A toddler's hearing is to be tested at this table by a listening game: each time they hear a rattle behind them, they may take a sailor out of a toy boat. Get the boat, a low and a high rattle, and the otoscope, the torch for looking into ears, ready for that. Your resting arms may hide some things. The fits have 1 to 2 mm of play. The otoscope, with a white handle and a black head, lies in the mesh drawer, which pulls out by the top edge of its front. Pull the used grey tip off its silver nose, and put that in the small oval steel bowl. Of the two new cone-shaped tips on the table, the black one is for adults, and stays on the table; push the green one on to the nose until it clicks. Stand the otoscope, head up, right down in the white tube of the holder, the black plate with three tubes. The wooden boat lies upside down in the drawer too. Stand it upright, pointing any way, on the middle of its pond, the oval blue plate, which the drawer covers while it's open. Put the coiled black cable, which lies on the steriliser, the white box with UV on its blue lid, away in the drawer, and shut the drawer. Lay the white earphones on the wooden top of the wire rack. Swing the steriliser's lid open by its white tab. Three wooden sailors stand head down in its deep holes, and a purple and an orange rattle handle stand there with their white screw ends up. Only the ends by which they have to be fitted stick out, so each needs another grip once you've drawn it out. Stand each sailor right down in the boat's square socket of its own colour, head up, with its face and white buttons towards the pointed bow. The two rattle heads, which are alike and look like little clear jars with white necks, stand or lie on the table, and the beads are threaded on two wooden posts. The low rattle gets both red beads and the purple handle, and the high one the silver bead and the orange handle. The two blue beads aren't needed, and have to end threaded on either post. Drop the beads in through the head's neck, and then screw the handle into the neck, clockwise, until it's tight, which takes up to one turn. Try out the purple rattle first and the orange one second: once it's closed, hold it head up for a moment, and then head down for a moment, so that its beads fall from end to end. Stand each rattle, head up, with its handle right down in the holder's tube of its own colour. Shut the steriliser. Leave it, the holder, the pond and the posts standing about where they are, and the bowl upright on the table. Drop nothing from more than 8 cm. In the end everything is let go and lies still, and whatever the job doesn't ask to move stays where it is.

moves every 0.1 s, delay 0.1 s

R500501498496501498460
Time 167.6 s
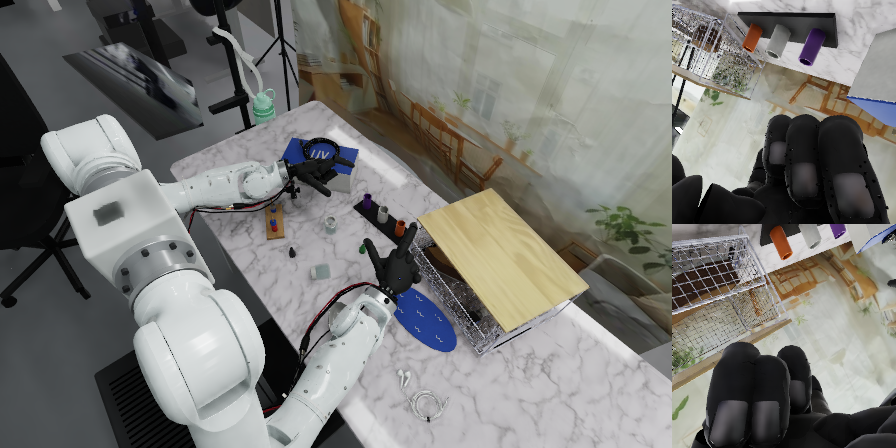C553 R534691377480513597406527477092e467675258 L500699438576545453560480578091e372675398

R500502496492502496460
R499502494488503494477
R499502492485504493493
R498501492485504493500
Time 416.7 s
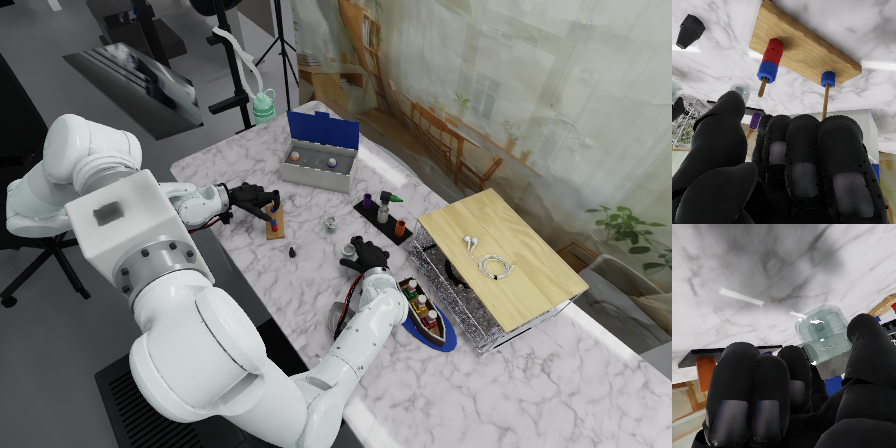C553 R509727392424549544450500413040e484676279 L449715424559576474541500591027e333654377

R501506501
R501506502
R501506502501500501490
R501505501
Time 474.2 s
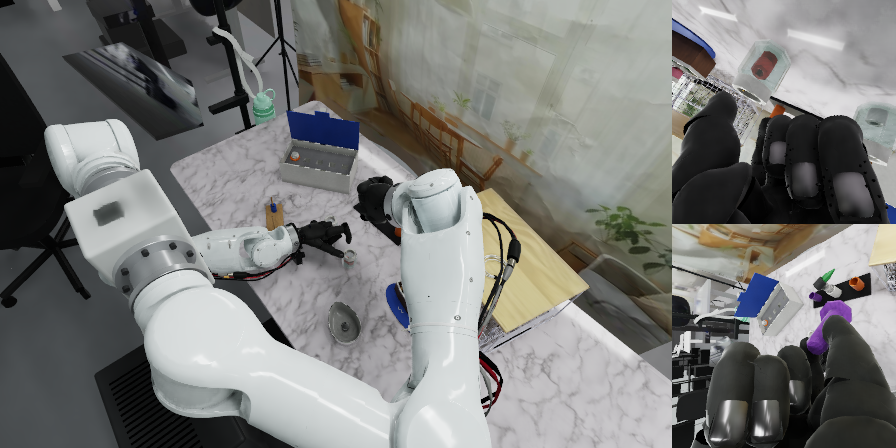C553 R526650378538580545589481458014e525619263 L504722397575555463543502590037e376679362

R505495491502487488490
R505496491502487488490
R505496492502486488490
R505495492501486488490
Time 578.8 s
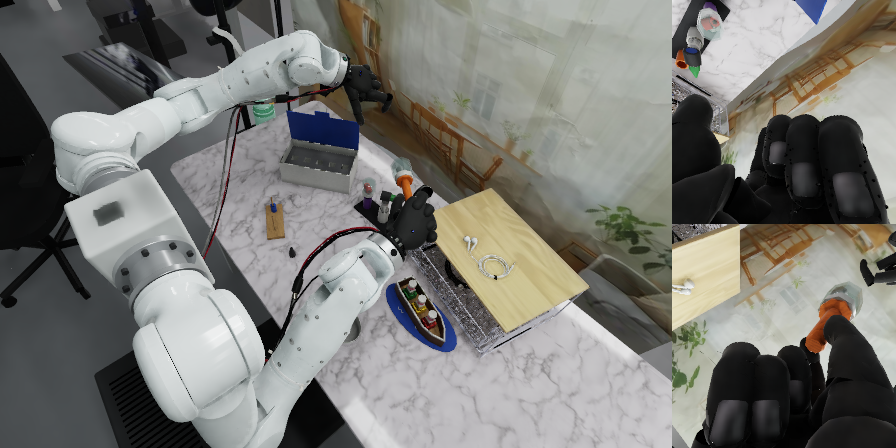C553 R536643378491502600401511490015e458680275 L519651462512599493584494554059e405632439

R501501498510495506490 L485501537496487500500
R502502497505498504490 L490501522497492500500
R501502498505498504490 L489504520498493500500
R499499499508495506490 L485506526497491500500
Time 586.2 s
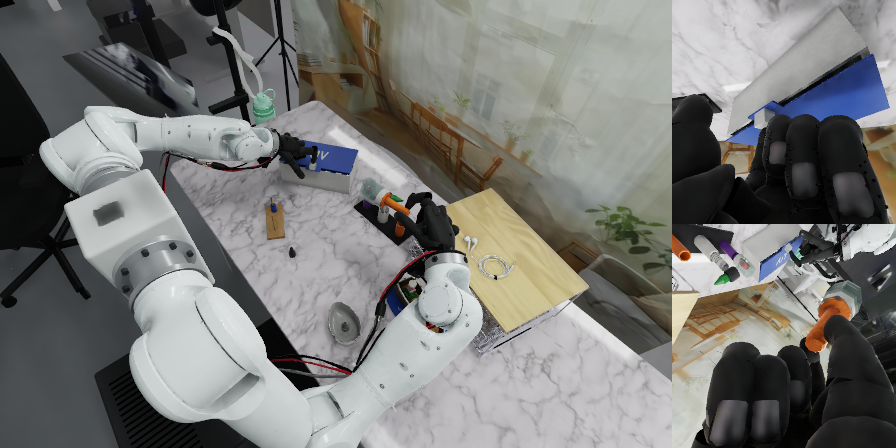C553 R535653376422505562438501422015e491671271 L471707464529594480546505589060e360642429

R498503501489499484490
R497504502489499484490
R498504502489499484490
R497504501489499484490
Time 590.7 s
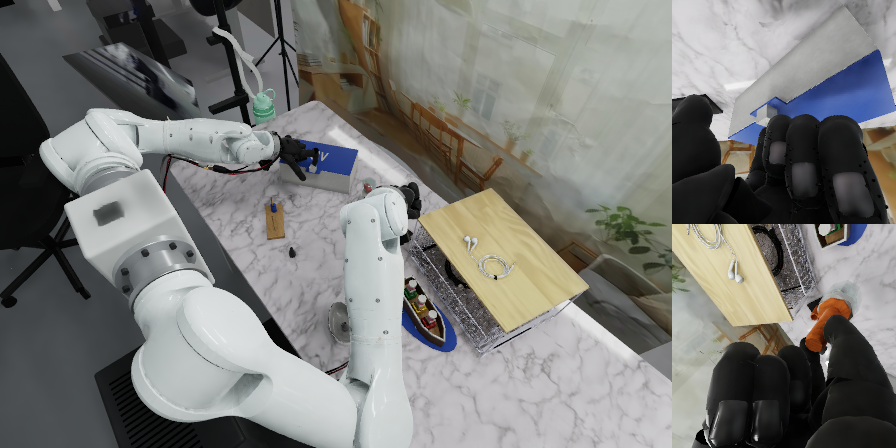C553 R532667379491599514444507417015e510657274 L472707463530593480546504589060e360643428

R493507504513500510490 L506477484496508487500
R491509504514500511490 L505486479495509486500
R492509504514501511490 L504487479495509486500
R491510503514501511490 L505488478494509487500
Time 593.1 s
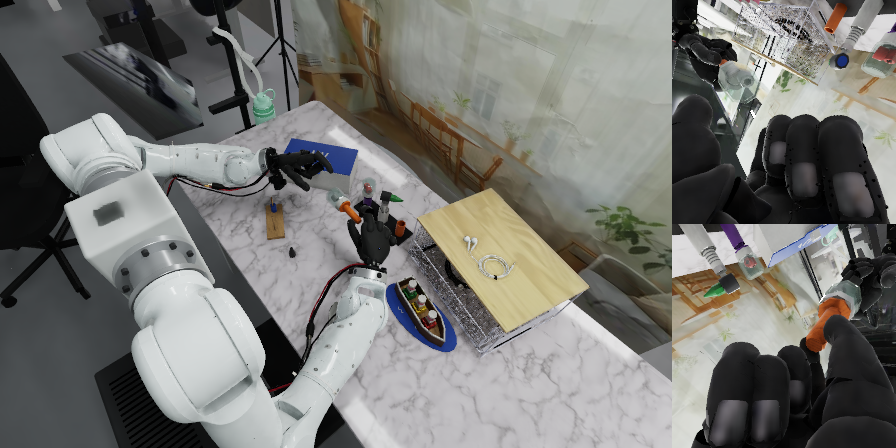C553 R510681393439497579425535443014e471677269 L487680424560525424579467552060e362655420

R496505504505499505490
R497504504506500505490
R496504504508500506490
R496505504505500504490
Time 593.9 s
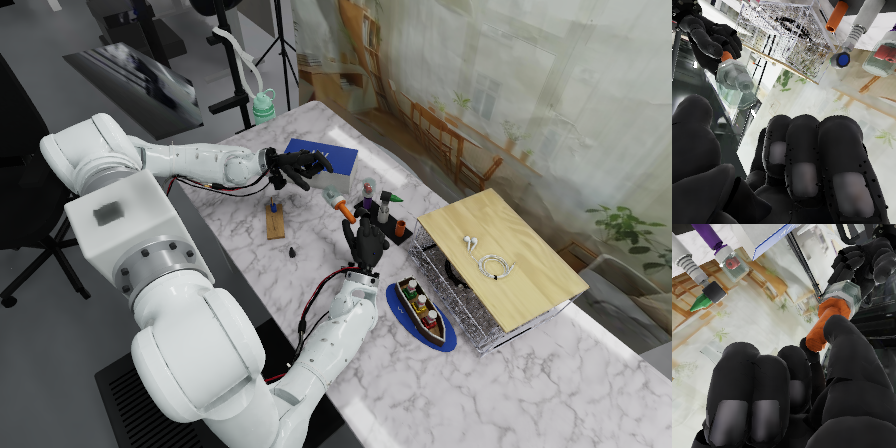C553 R508684394439481577422534447014e469679274 L487680423560525424579466552060e362656420

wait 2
L507502494
L513504488501501500500
L511503489
L508502491
L508503491
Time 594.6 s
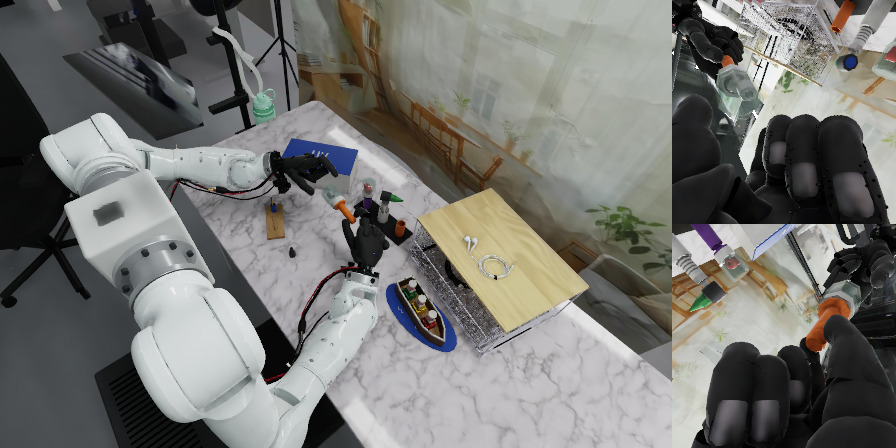C553 R508684395439481577422534447014e469679274 L491681420560526424579466551060e364658419

L508503490
L505501494
L504501495
L504502494
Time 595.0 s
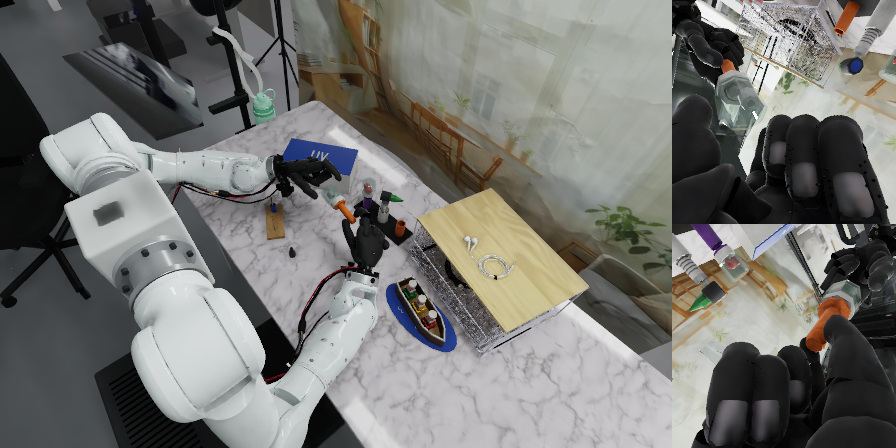C553 R508684395439481577422534447014e469679274 L493681417560526424579466551060e365660418

L505502492
L505501493
L505501493
L504501495
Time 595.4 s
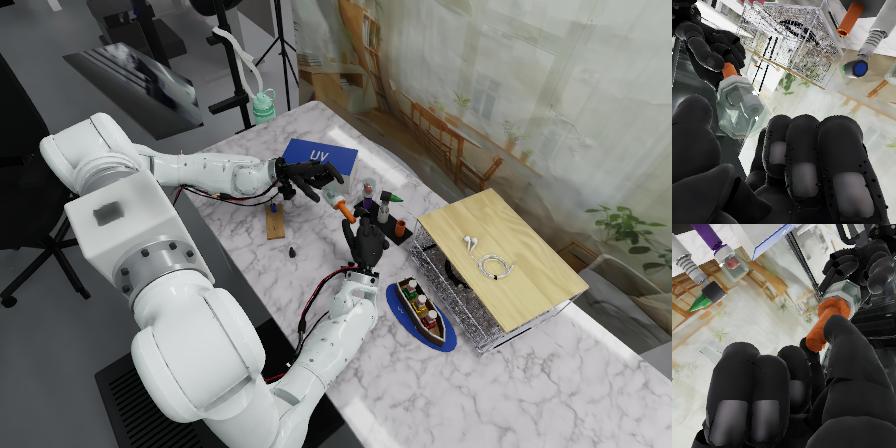C553 R508684395439481577422534447014e469679274 L494682415560526424579466551060e366660417

L502501497
hold
hold
hold
L501500499500501501460
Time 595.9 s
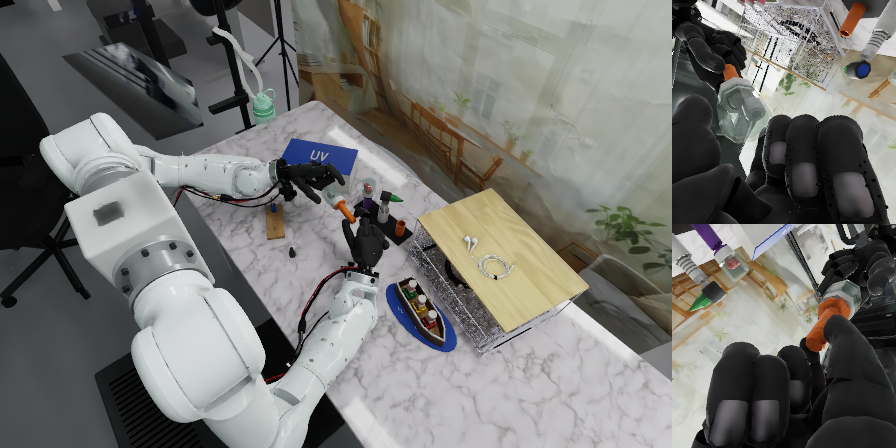C553 R508684395439481577422534447014e469679274 L495682414560525424579466551060e367661417

L501500500500501501460
L500500500500500500461
L500500500500500500461
L500500501500500500461
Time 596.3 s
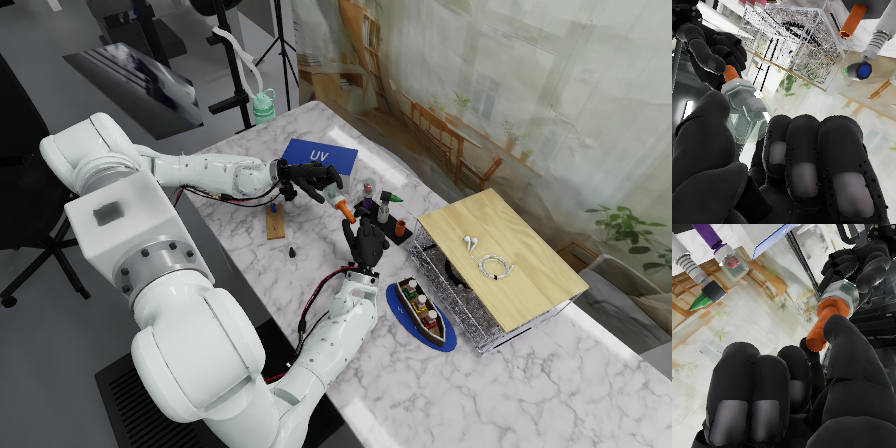C553 R508684395439480577422534448014e469679274 L495682414559526424580466550044e367661417

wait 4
R500500500500500500522
R500500500500500500522
R500500500500500500513
hold
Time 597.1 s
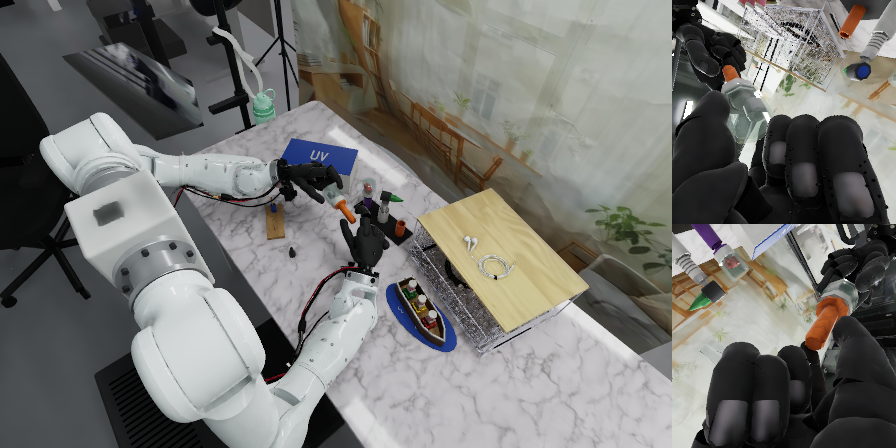C553 R508684395439480577422534447028e469679274 L495682414559526424580466550044e367661417

hold
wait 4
R508503490
R515506479
R521506470497501503500 L506500500503500502490
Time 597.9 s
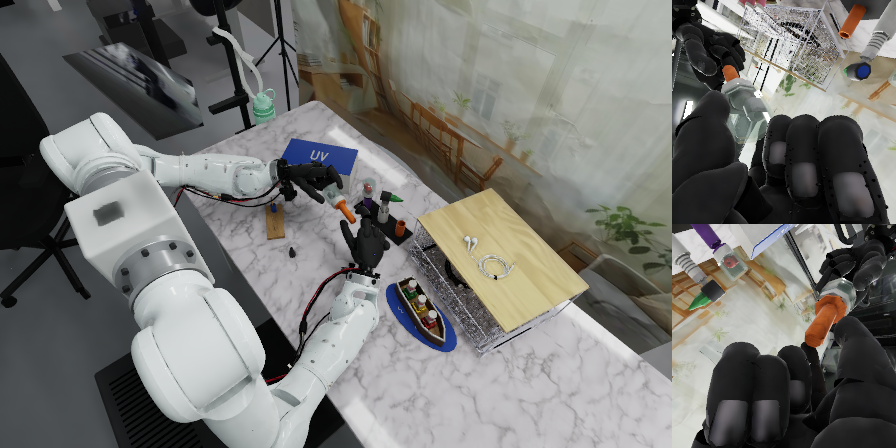C553 R509684392439480576423535447029e469679273 L495682414559526424580466550044e367661417

R519504467496502506500 L511501501506500505490
R512502475497501504500 L510499501506500504490
R511502475496501505500 L512499502507499505490
R514500470495502507500 L515501503509499507490
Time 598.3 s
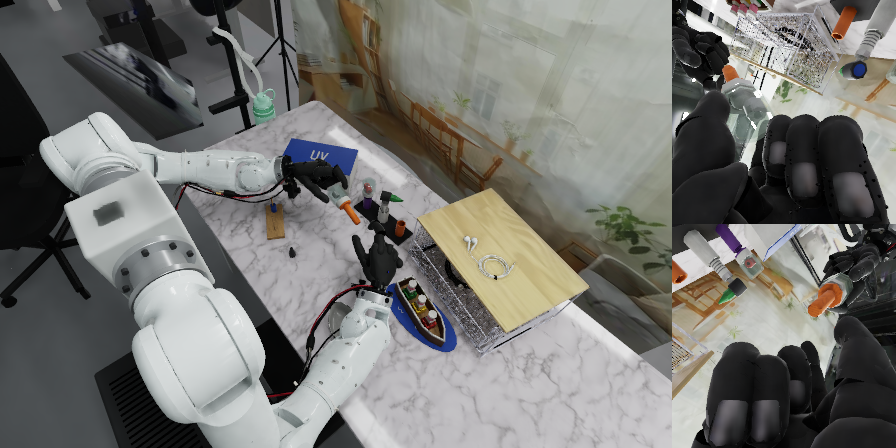C553 R516685380441479578419526446029e471676263 L499683415557537427582469548044e369660419

R516500465494502507500e506485466 L517499502510500507490
R509500478497501504500e506489477 L511499501506500504490
R509500479496501504500 L516499502508499505490
R512499473496501507500 L524503502513499510490
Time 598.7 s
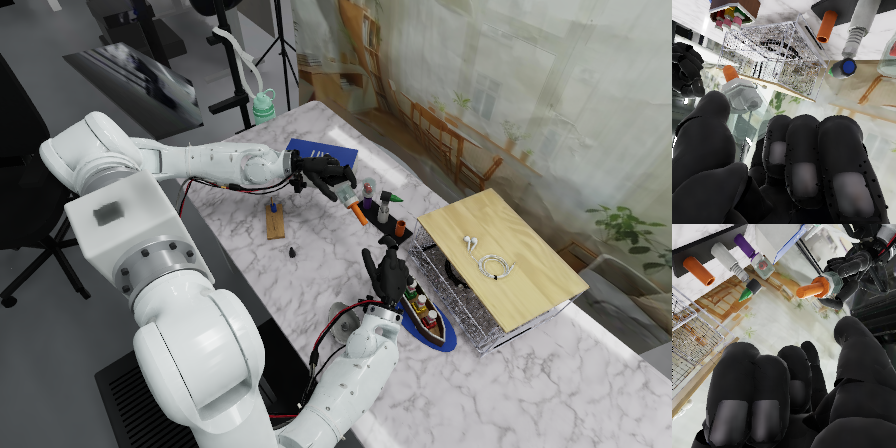C553 R522684370445479581416515447029e473671253 L505685417553552433584472545044e374659422

R509500480497501504500 L529497502515499511490
R502501493 L529495503515499510490
L529496502515499510490
L530497502515499511490
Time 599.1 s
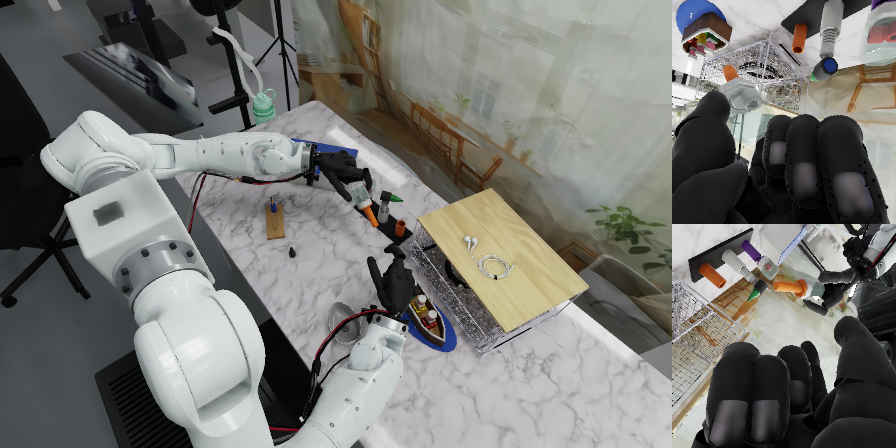C553 R524684365446479582416511447029e473669249 L516685419543574448588478541044e384658425

L530498502515499511490
L530498502515499510490
L530498502515500511490
L530498502515500511490
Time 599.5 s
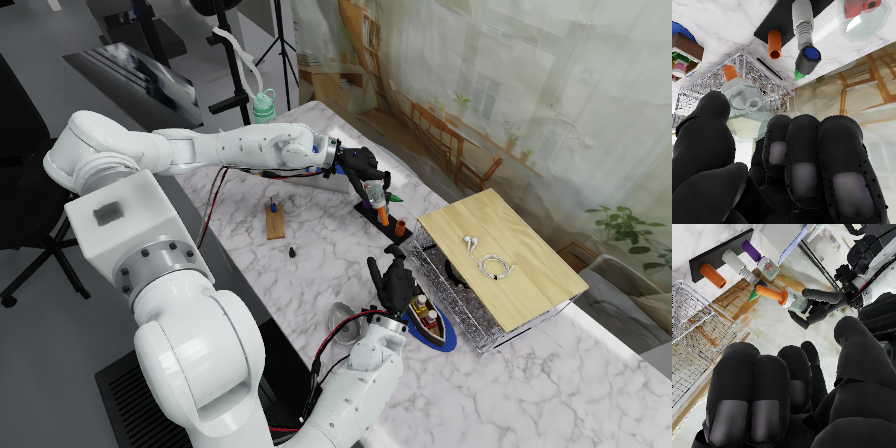C553 R524684365446479582416511447029e473669249 L527686420528590467591486538044e399655426

L531497503515499510490
L530499502515499511490
L531499502515499512490
L531499502515499511490
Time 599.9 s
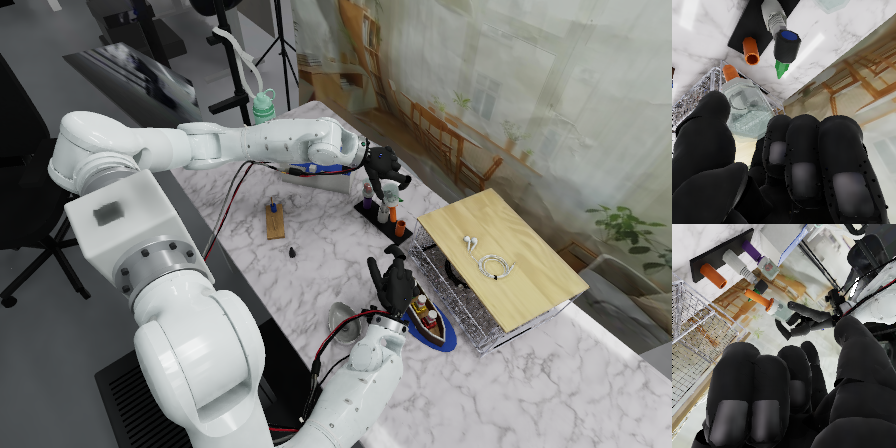C553 R524684365446479582416511448029e473669249 L537687423514598485592493538044e415651426

L519498500509500506490
L514504499507500505490
L513511503508499506490
L514510499507500505490
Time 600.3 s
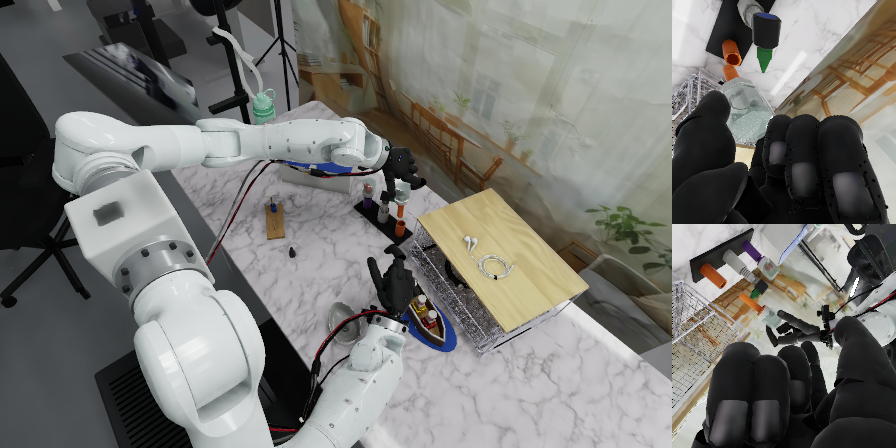C553 R524684365446479582416511448029e473669249 L545689424502600500592498538044e428645422

L508509499504500503490
L503510500
L501509500
L501509499501500501490
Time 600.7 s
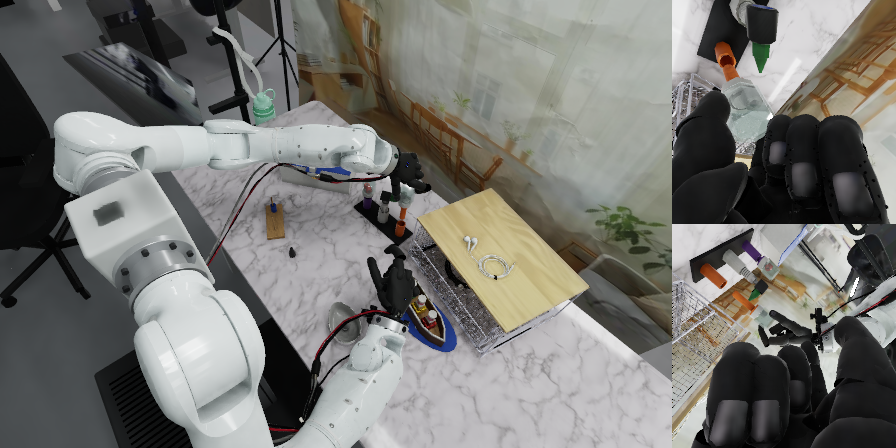C553 R524684365446479582416511448029e473669249 L547691424499600504592499539044e433644419

L502509498
L502509498
L501509499
L500506499
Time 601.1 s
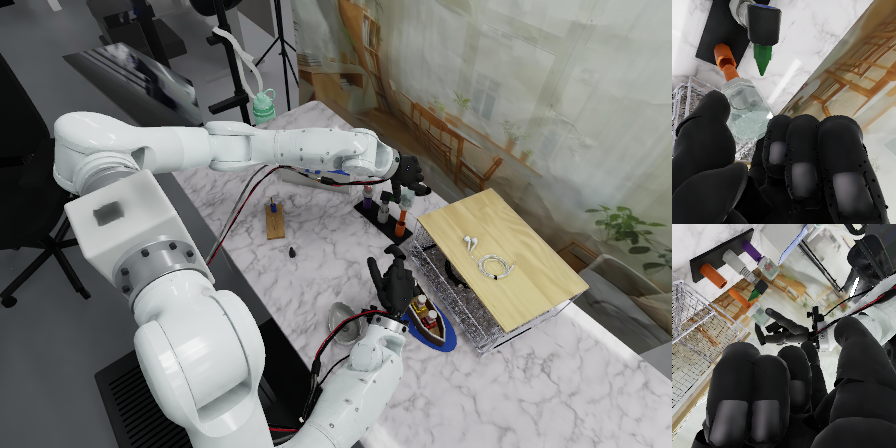C553 R524684365446479582416511448029e473669249 L548695424499600505592499539044e433644418

L500503499
L501501498
L501501498
hold
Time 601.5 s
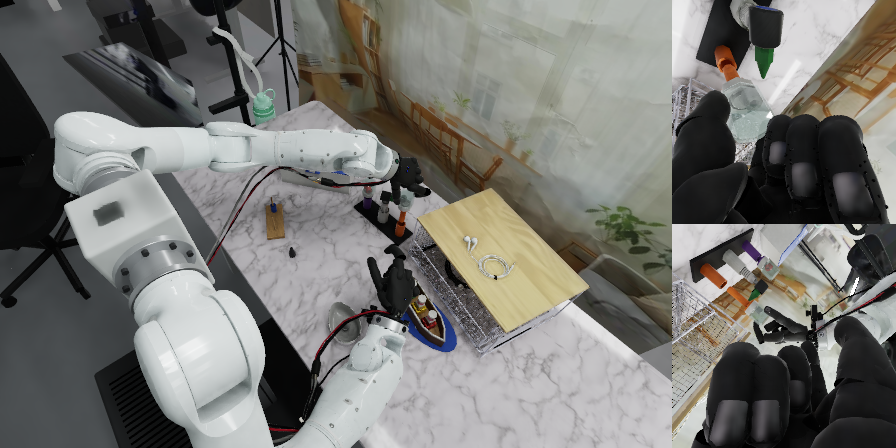C553 R524684365446479582416511448029e473669249 L548695424498600505592500538044e434645417

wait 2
L501504498502500501490
L502506497503500502490
L501505497503500502490
L501503499
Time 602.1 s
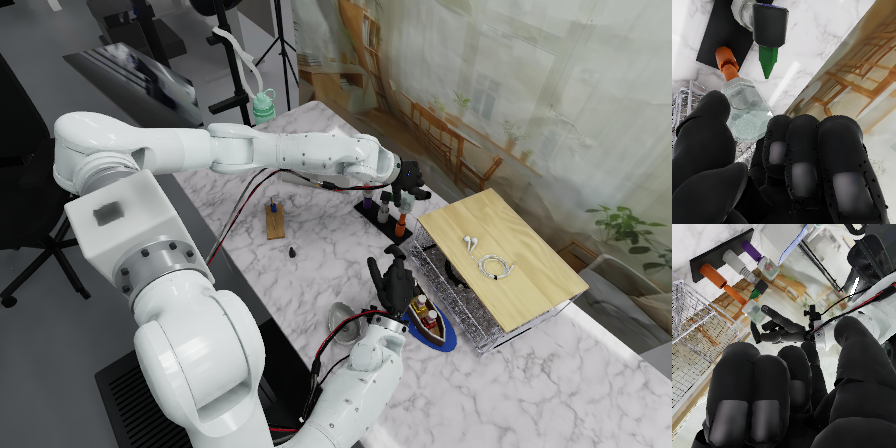C553 R524684365446479582416511448029e473669249 L548697423497600508592500538044e435645416

L501505499
L501506499
L500506500
L500507500
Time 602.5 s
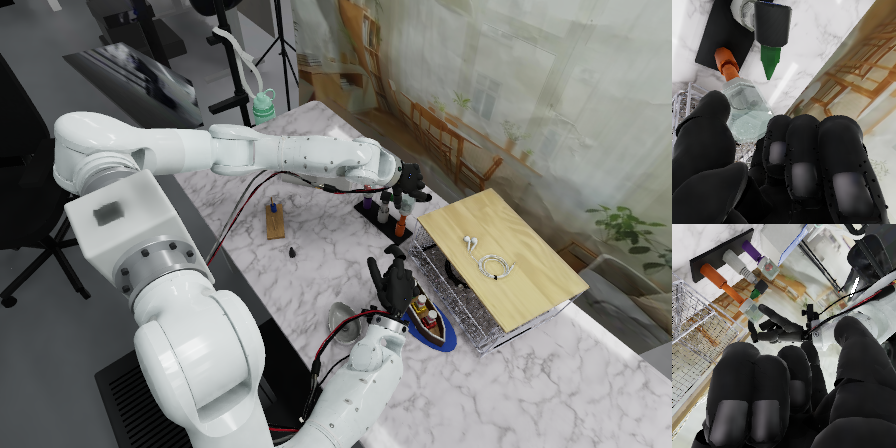C553 R524684365446479582416511448029e473669249 L549699423496600508592500539043e436645415

L500508500
L500507499
L499506500
L500507500
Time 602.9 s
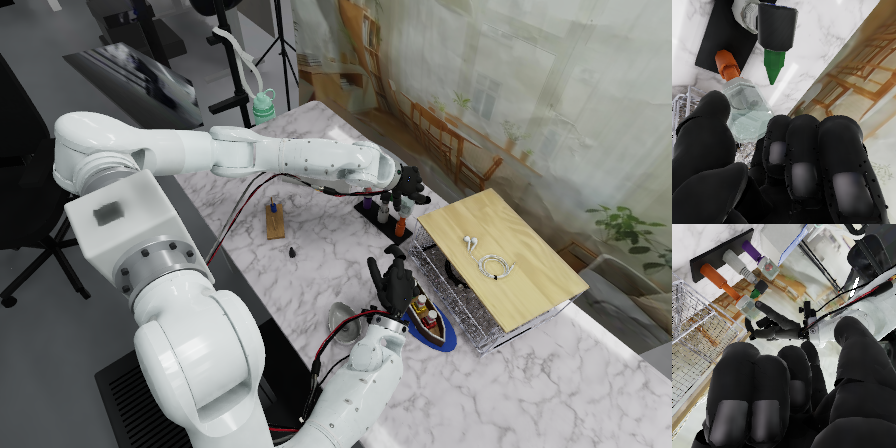C553 R524684365446479582416511448029e473669249 L549701423496600508592500539043e436646415

L500506500
L500506499
L500507499
L499507500
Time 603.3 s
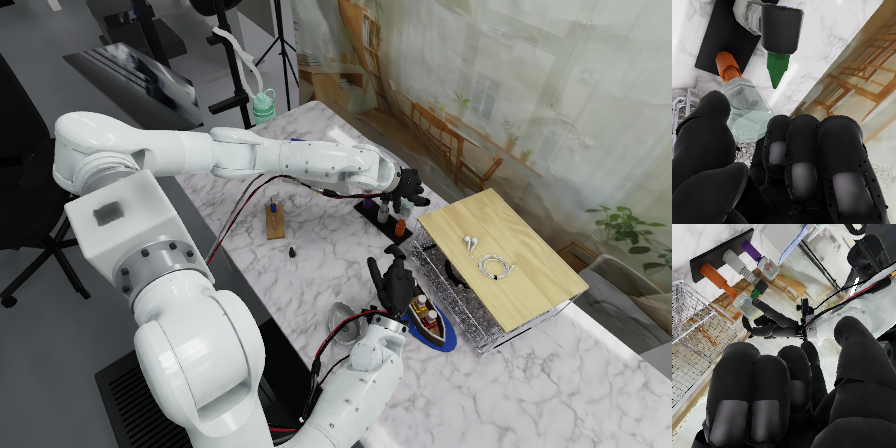C553 R524684365446479582416511448029e473669249 L549704423496600508592500539043e436646414

L499507500
L500507500
L500506500
L500506500
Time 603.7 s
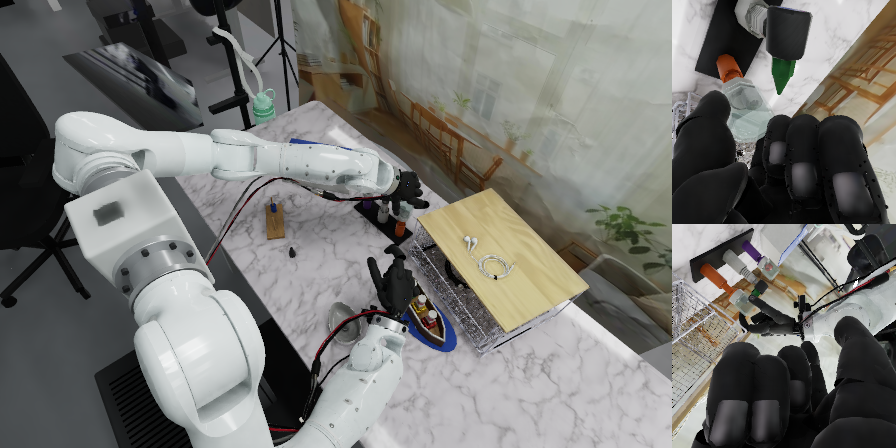C553 R524684365446479582416511448029e473669249 L549707423496600508592500539043e436647413

L500507500
L500507499
L500507499
L500507500
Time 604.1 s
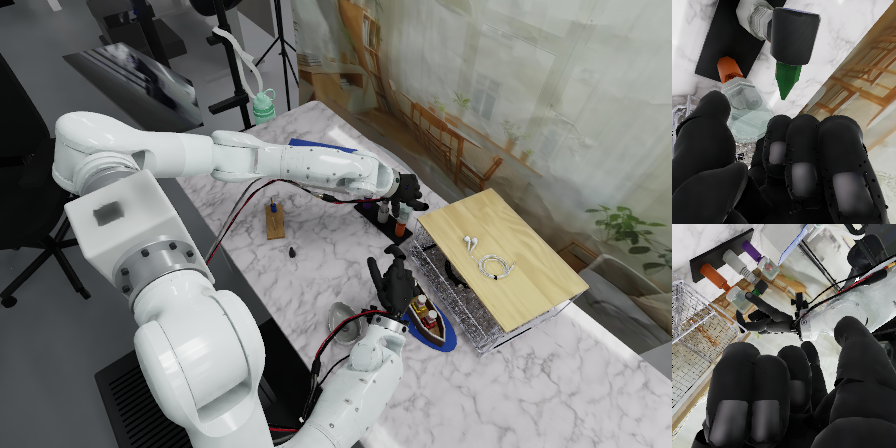C553 R524684365446479582416511448029e473669249 L549709423496600508592500539043e436647412

L499506500
L500506500
L500507499
L500507499
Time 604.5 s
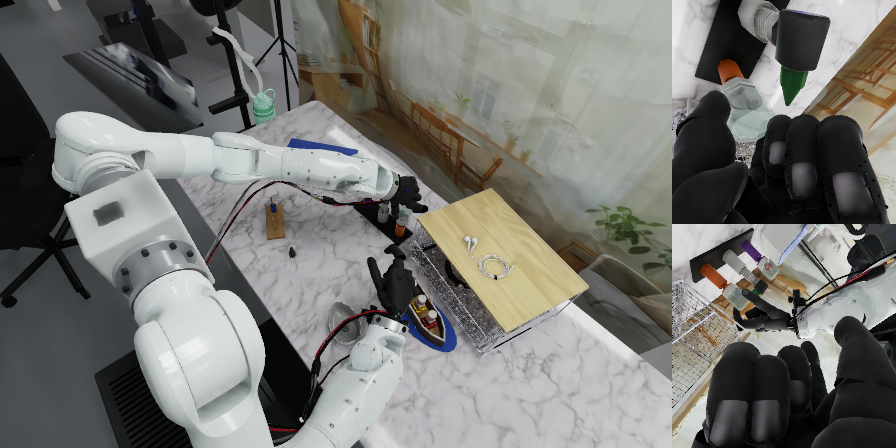C553 R524684365446479582416511448029e473669249 L549711423497600508592500539043e437648412

L499505500
L500500500
hold
hold
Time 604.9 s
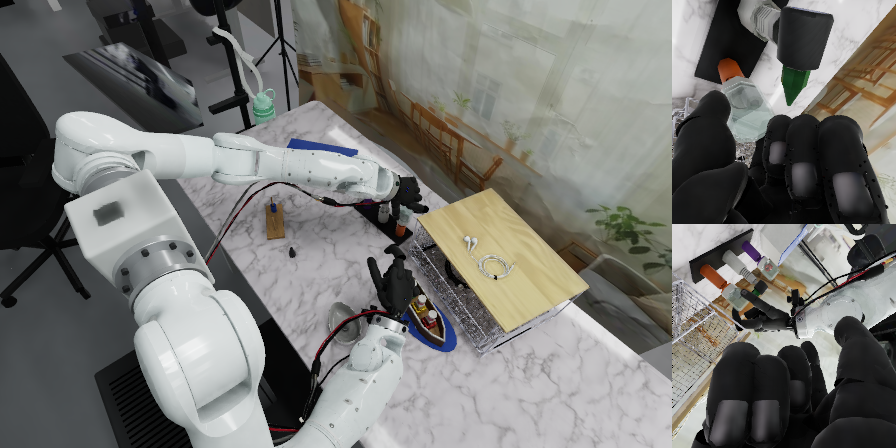C553 R524684365446479582416511448029e473669249 L549711423497600509592499539043e437648411

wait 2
L500501500500500500517
L500501500500500500517
L500501500500500500513
hold
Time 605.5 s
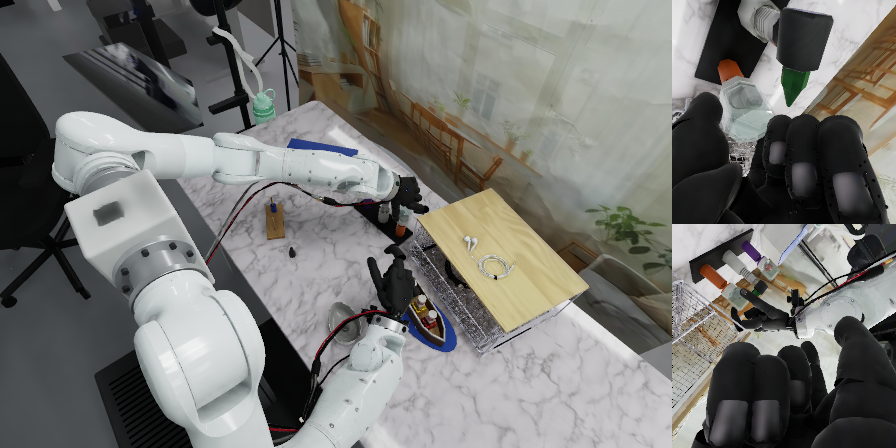C553 R524684365446479582416511448029e473669249 L549711423497600509592500539053e437648411

hold
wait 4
L500488500
L500477500
L498468503500500499500
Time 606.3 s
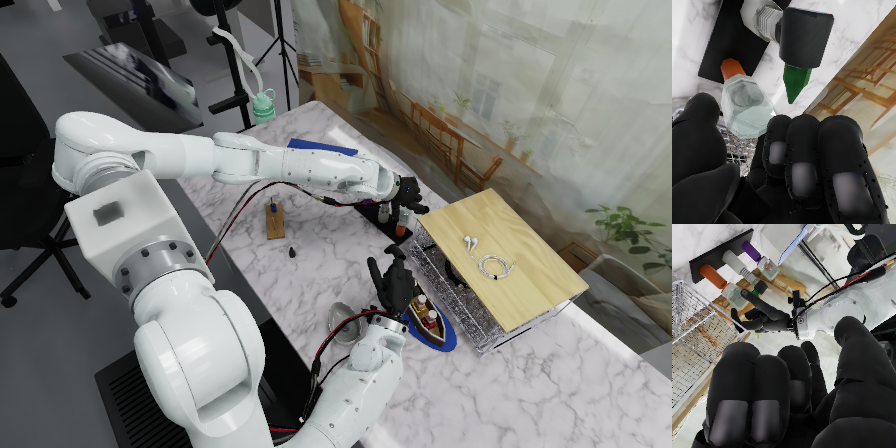C553 R524684365446479582416511448029e473669249 L549708422496600508592500538053e436647413

L494466504499499498500
L480467506495498497500
L468469507493498496500
L459471509492497496500
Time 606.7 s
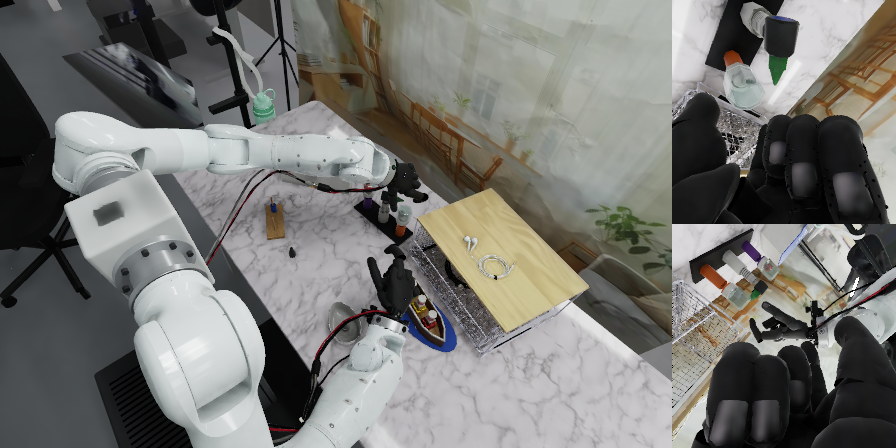C553 R524684365446479582416511448029e473669249 L542695423500600502592499540053e427647420

L457471508491497496500
L457469508491497495500
L457470508491497495500
L457471508491497496500
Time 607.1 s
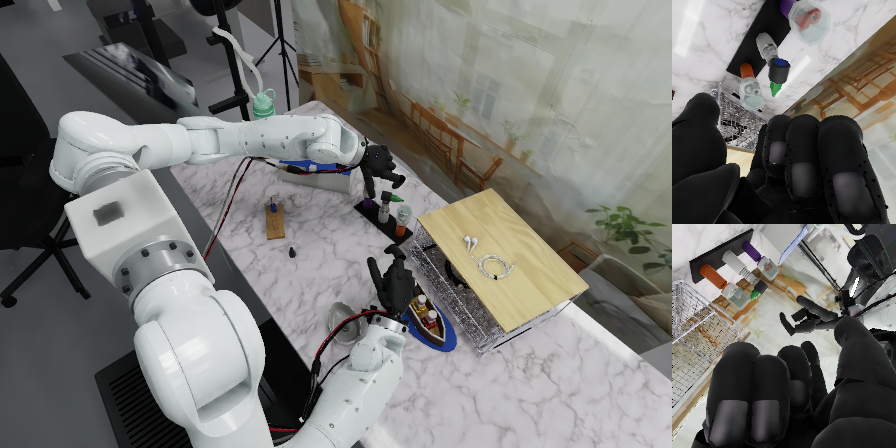C553 R524684365446479582416511448029e473669249 L525683424507599488590499543053e409648429

L458471509491497496500
L465475508493497497500
L471480507495498497500e469499504
L484489504e483502501
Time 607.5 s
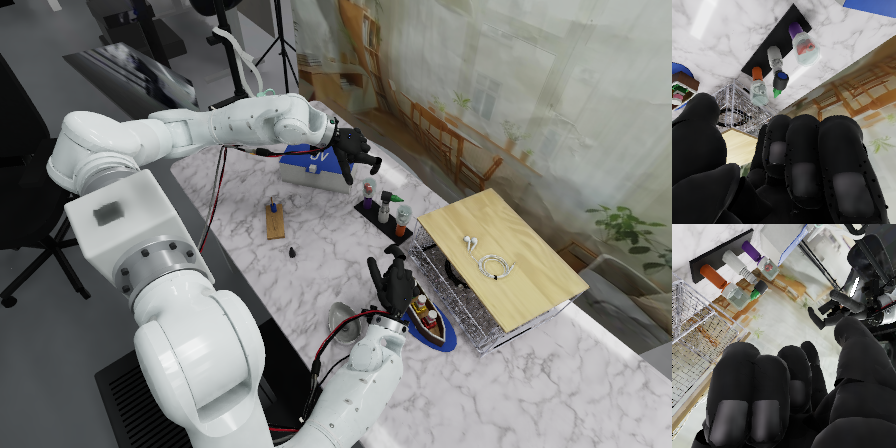C553 R524684365446479582416511448029e473669249 L511672425512597477589499546053e395647433

L493497503
L498500501
L498500502
L498500502
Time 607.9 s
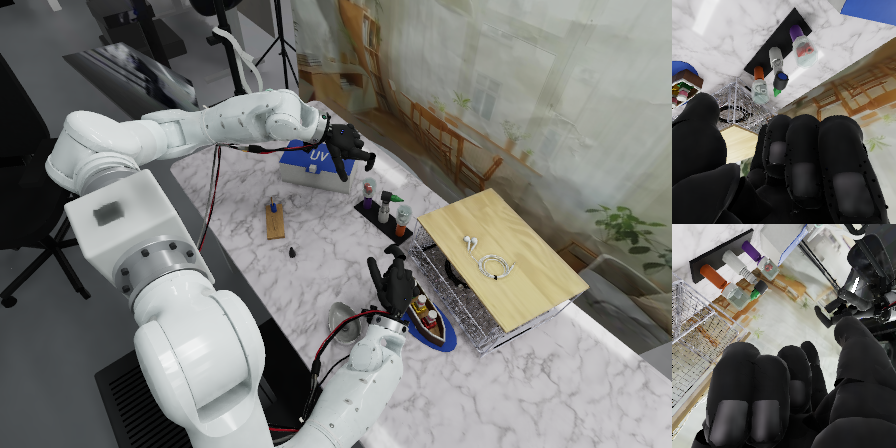C553 R524684365446479582416511448029e473669249 L510672426513596477589499546053e392648433

L499500502
hold
hold
hold
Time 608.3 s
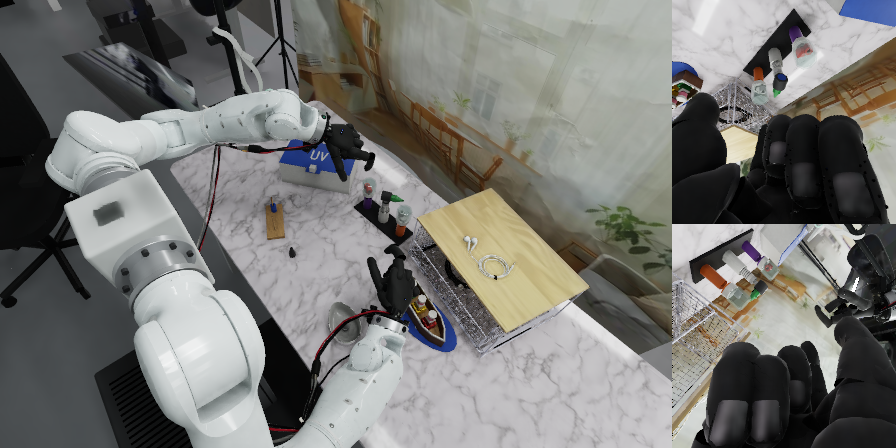C553 R524684365446479582416511448029e473669249 L509672426513596477589499546053e392648433

hold
hold
hold
hold
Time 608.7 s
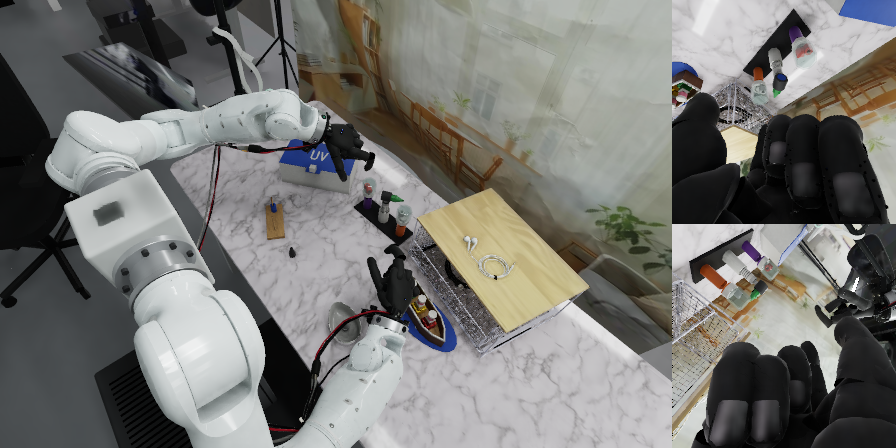C553 R524684365446479582416511448029e473669249 L509672426513596477589499546053e392648433

hold
hold
hold
hold
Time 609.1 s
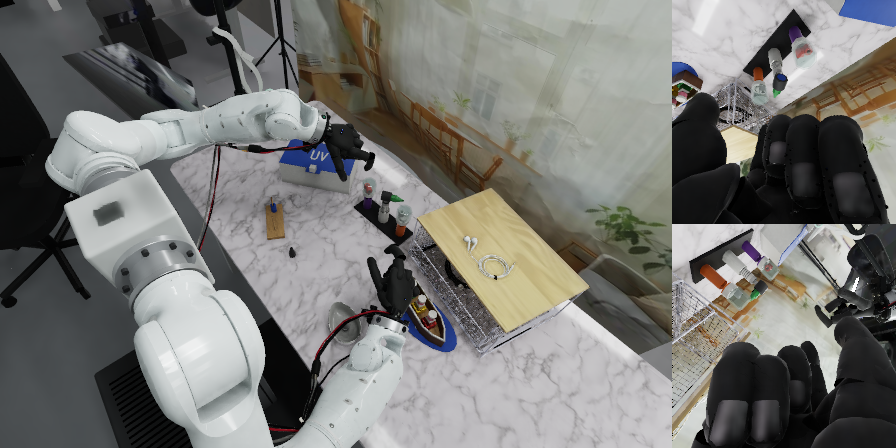C553 R524684365446479582416511448029e473669249 L509672426513596477589499546053e392648433

hold
hold
hold
hold
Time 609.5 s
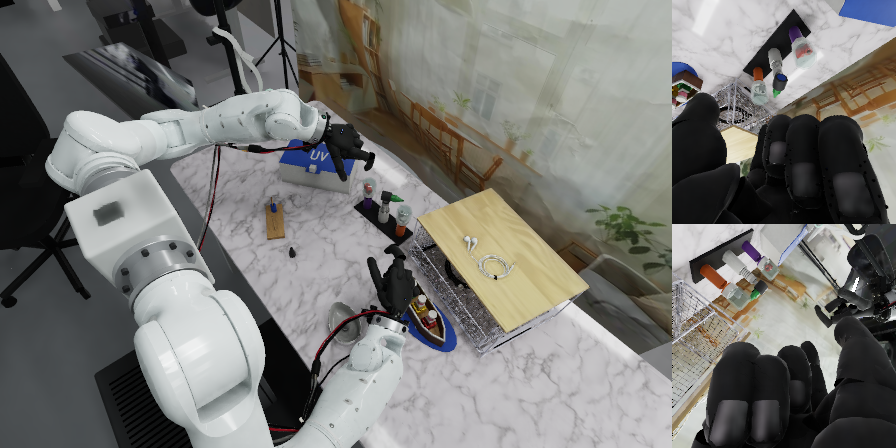C553 R524684365446479582416511448029e473669249 L509672426513596477589499546053e392648433

done
